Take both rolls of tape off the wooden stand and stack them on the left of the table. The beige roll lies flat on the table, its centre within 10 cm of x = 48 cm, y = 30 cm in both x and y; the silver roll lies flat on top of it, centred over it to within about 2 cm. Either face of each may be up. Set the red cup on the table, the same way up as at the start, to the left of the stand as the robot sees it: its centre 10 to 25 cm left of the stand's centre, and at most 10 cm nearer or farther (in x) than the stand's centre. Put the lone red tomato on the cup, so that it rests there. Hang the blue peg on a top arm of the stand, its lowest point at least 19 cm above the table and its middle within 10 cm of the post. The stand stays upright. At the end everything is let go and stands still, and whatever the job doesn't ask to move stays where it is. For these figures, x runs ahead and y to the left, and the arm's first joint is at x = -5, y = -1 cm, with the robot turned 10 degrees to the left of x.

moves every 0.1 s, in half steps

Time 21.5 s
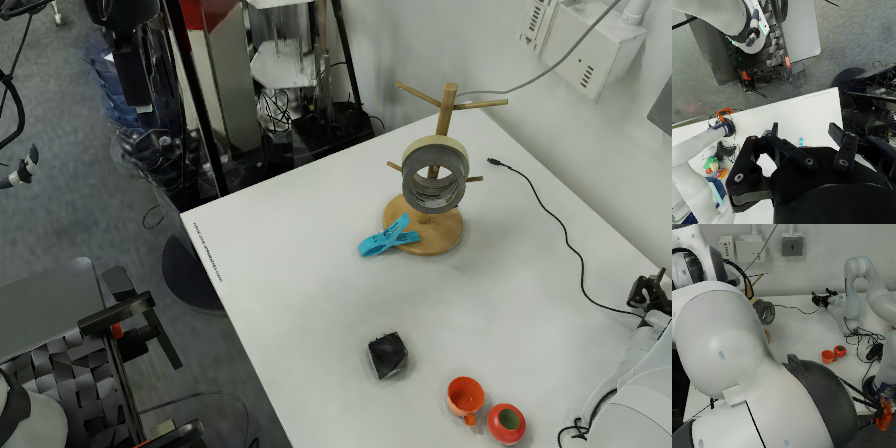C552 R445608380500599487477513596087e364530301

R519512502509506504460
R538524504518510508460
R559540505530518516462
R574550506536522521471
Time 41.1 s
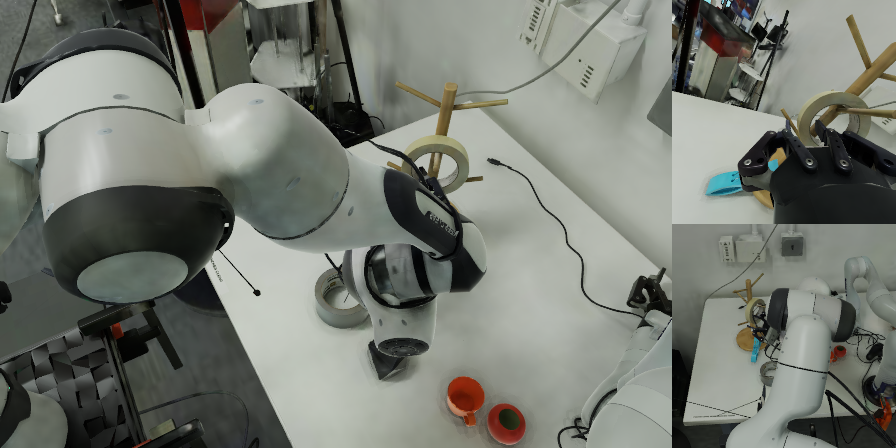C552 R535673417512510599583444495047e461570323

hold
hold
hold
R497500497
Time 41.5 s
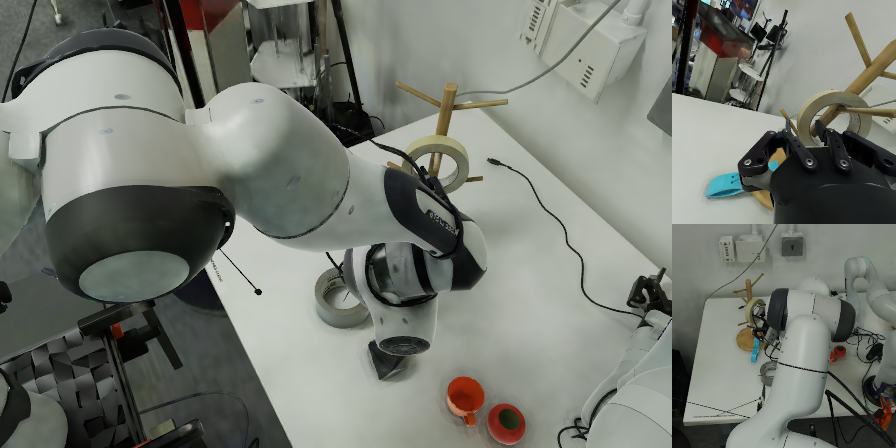C552 R535673417512510599584445495047e461571323

R497500497
R497500497
R497500497
R496500498
R496500498
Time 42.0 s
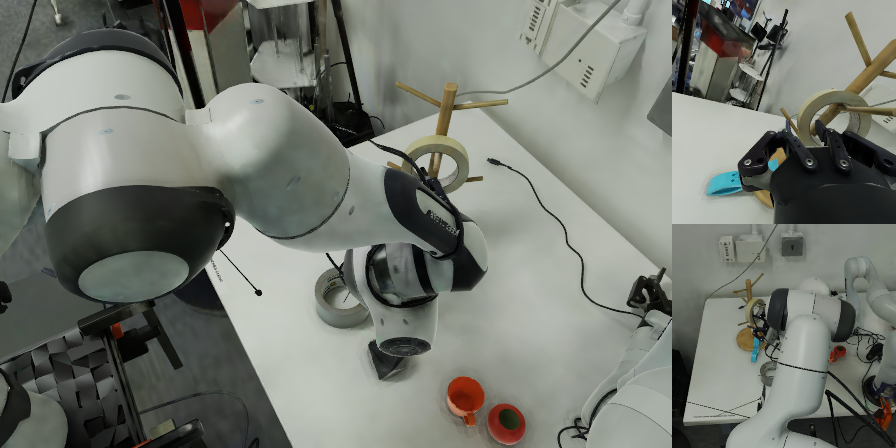C552 R535673417512510599584445495047e461571323

hold
hold
hold
R497494501500500500460
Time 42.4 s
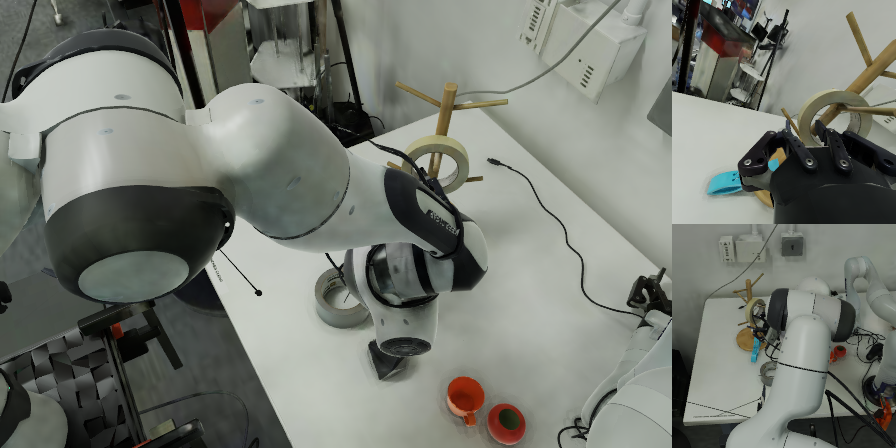C552 R535673416512510599584445496045e461571323

R496492500500500500460
R496488500500500500460
R494484499498502499466
R494484499498502499475
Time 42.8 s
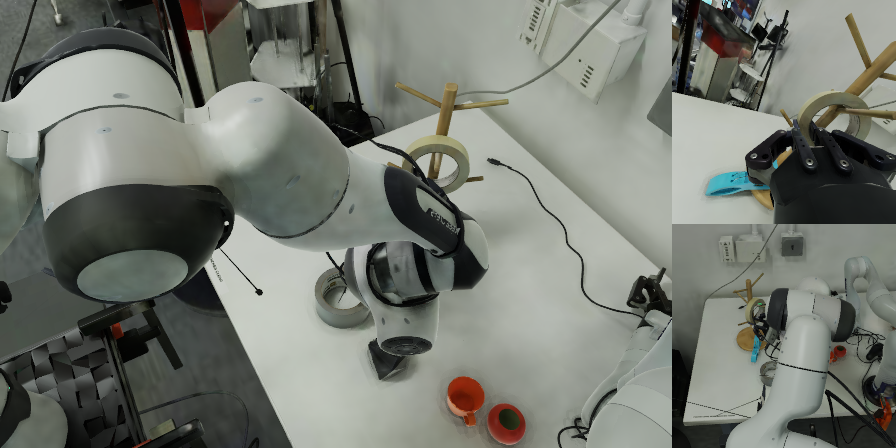C552 R535673417512510599583445496021e461570323

R492490498498502499480
R492490498499502502480
R492490498500502500480
R491482491
R489472486
R485462460
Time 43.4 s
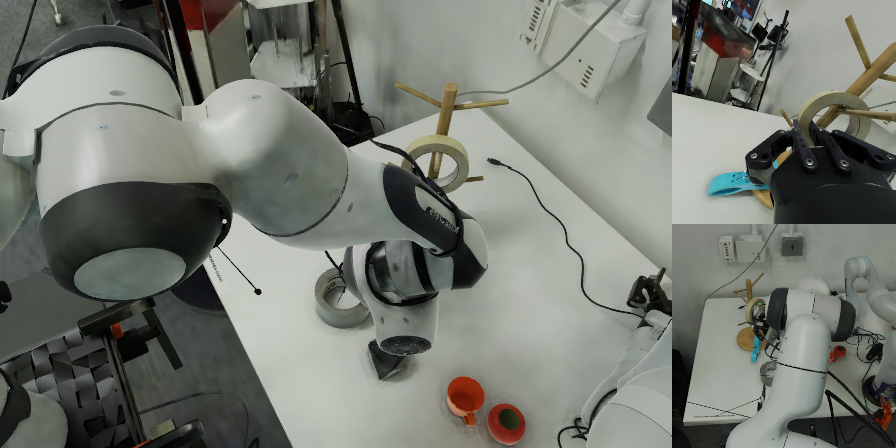C552 R535672416512511599583445496021e461569322

R481454436
R477448412
R471444401
R468446406
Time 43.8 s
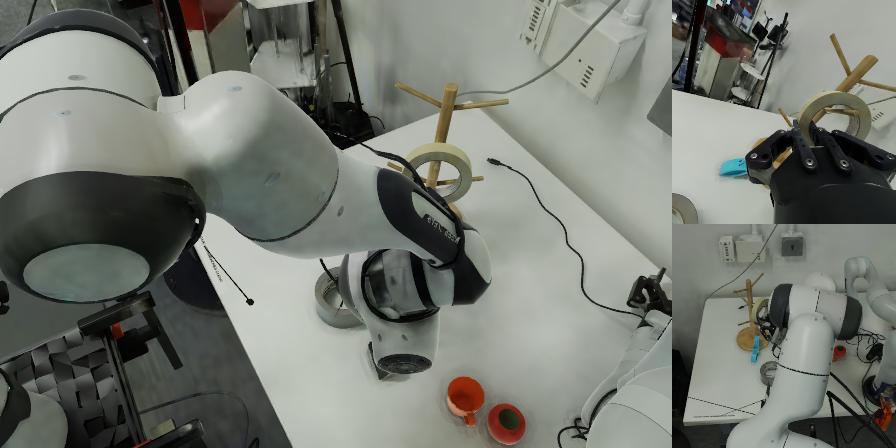C552 R534668406513512598583445496021e458563319

R466446407
R462446410
R463448417
R449466434490496502490
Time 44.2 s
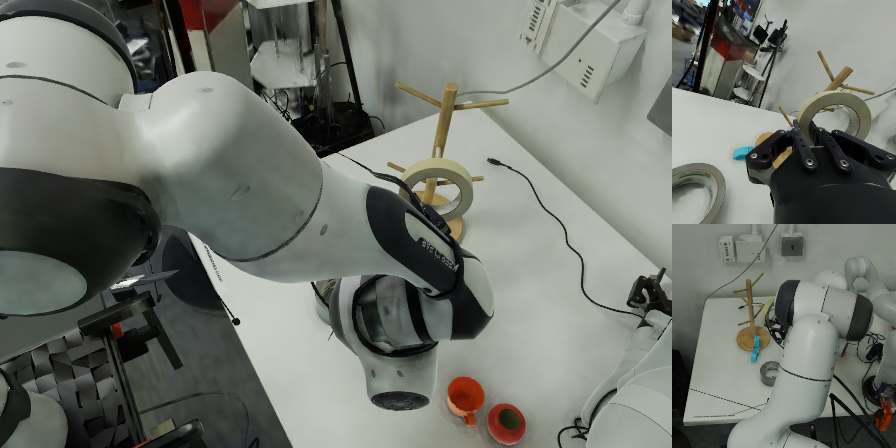C552 R531664393513513598583445497021e454557314

R433484449476494504490
R417506479464492506490
R411522503453492507490
R407534521448490507490
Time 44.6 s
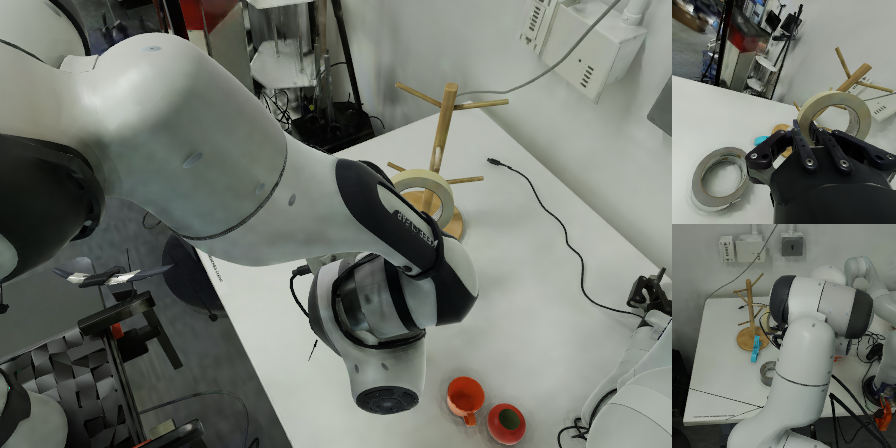C552 R522667389508530595585448509021e448550315

R405540529446488506490
R429524520461492504490
R433528517461492504490
R432536513460492506490
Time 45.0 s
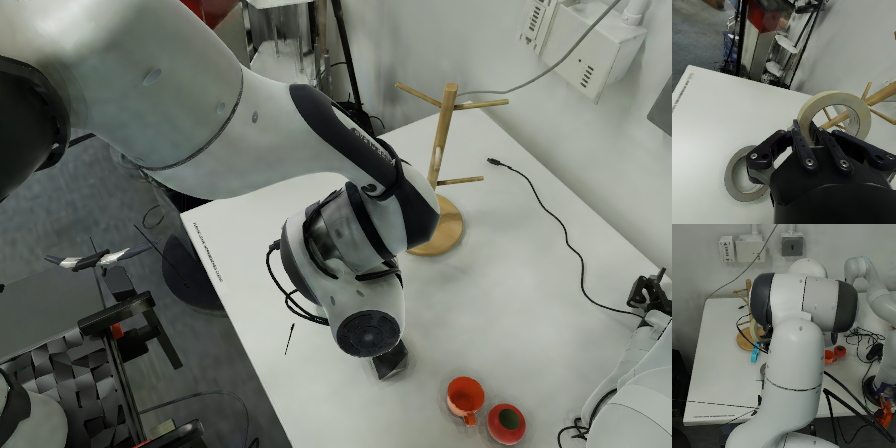C552 R512674393502552586586455525021e441545321

R446528508470492504490
R440532516467490505490
R434538523463488505490
R446530517468490503490
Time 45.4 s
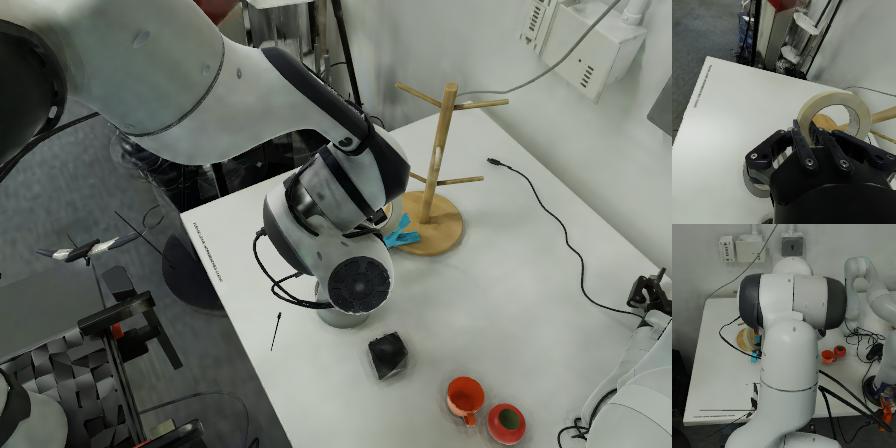C552 R505679395497564576585462535020e439544325

R440534525463488503490
R435538527460486501490
R430544527453484501490
R428548533451482497490
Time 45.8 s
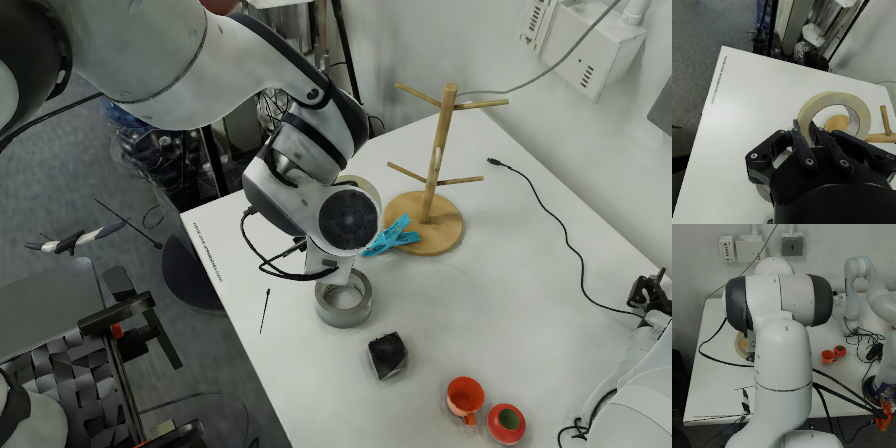C552 R497686399491579561583472548020e436544332

R430550532451482493490
R434554529450482490490
R442556521450482488490
R446558517451480486490
